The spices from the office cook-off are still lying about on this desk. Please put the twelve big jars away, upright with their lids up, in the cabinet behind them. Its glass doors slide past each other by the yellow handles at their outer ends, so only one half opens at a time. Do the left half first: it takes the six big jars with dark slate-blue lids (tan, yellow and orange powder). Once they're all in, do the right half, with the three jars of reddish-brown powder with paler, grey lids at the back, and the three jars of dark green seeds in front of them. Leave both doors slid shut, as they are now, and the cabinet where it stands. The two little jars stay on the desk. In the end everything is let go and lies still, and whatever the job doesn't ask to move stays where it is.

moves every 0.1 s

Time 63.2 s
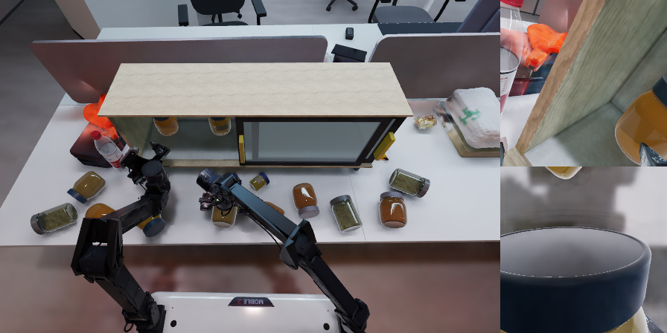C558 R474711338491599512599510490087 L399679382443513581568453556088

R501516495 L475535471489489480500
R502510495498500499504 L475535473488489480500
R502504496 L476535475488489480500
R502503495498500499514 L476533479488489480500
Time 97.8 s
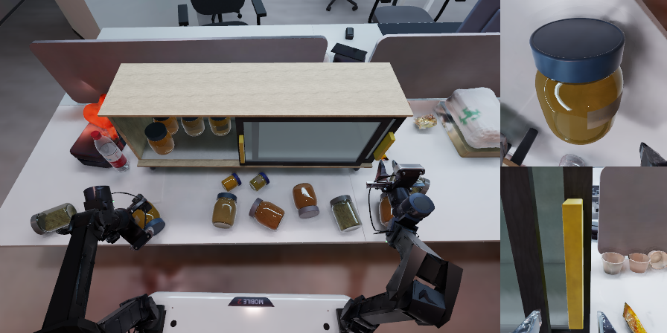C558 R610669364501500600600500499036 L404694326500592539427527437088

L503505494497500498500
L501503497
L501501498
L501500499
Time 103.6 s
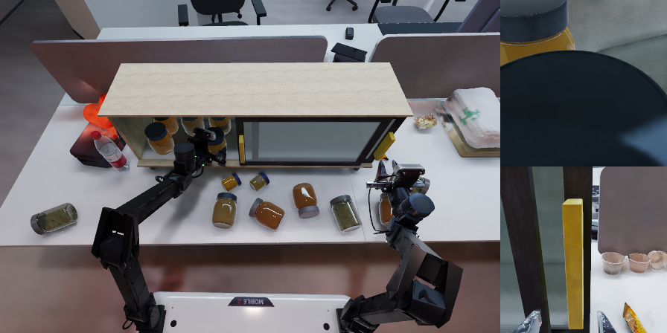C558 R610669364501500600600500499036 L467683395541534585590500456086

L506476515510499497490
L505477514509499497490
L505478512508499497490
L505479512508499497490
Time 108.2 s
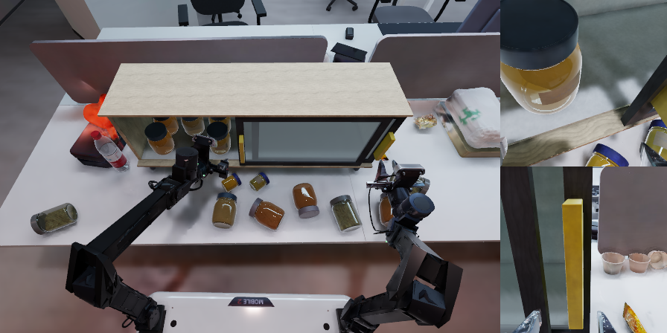C558 R610669364501500600600500499036 L469677373533556576593494464088

L500541461468494510500
L500540459468494510500
L499541458468494511500
L498541456468494511500
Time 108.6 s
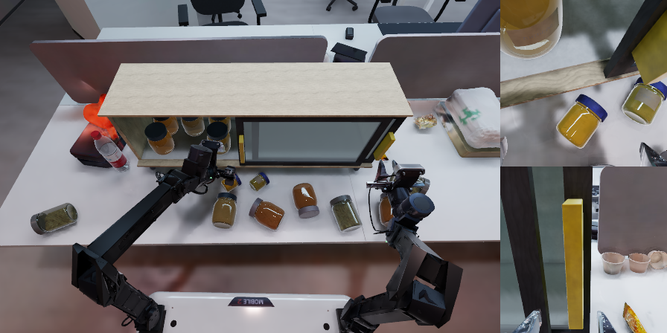C558 R610669364501500600600500499036 L472680363525576560595491471088

L497539455468494511500
L497537455468494512500
L496536454469493513500
L492531464477495511500
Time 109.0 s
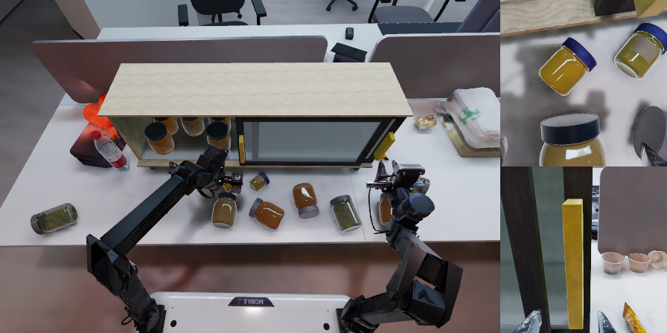C558 R610669364501500600600500499036 L476685352517591539597491479088

L491528466478496511500
L492525468479496510500
L493525466478496510500
L491523470481497509500
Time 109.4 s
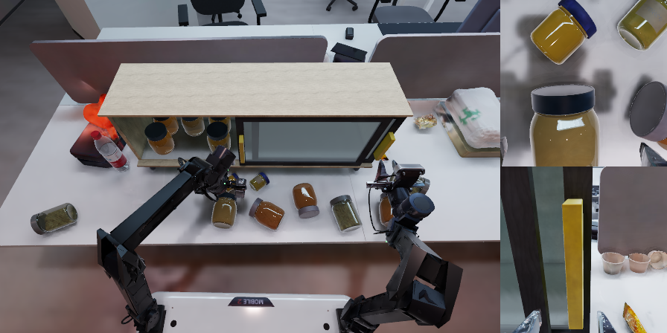C558 R610669364501500600600500499036 L477688346512595527598492484088

L490521473483498509500
L491520474484498509500
L491520474484498509500
L490519475484499509500
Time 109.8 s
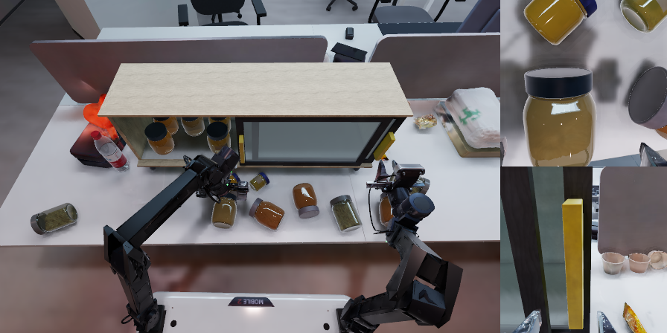C558 R610669364501500600600500499036 L478689342509598518599493487088

L490518476485499509500
L490518475485499509500
L490518476485499508500
L488517479487499508500
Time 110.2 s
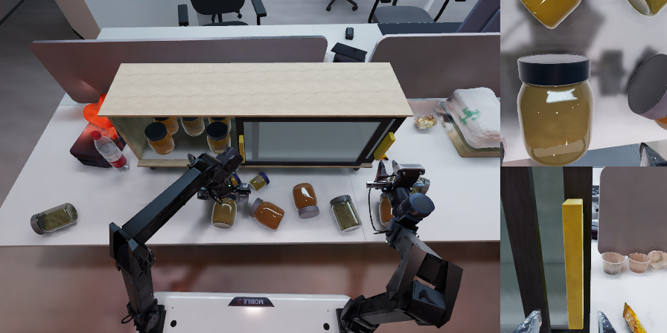C558 R610669364501500600600500499036 L479690340507599513599494488088

L488515481489499508500
L488514483490499507500
L488515484490500507500
L487515484490500507500
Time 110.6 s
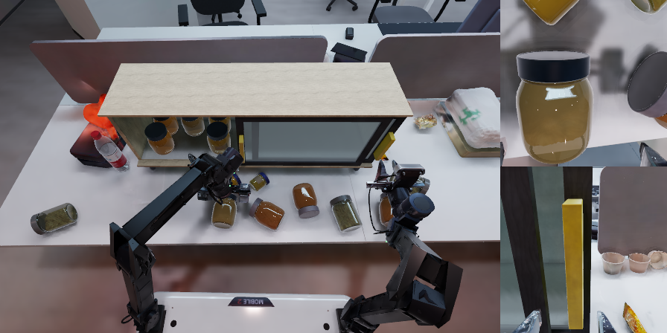C558 R610669364501500600600500499036 L478690339507599511599495489088

L487515484491500508500
L489511487492500506500
L493506492495500504500
L496503495498500502500
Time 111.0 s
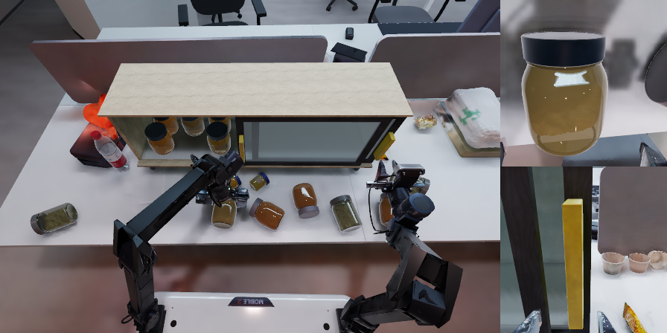C558 R610669364501500600600500499036 L476693336502600504599499489088

L498502498
hold
hold
hold
L496512504
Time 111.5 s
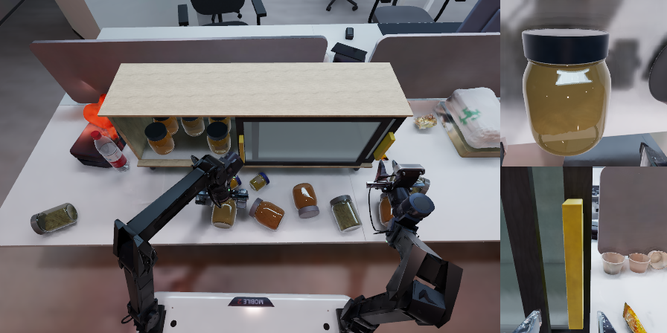C558 R610669364501500600600500499036 L476694335501600503599500489088

L493525508
L495533508
L499534507
L503533504
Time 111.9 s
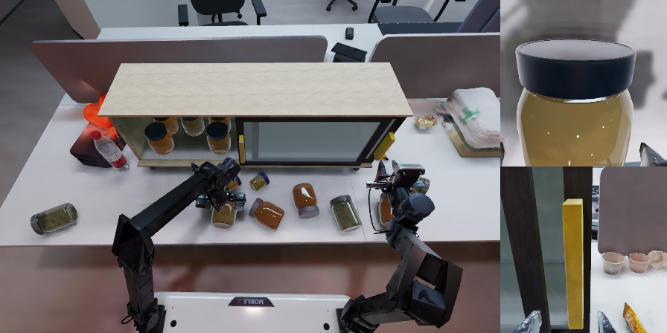C558 R610669364501500600600500499036 L473705337501600503600500490088

L502530504
L502524503
L501520502
L501512501500501500476
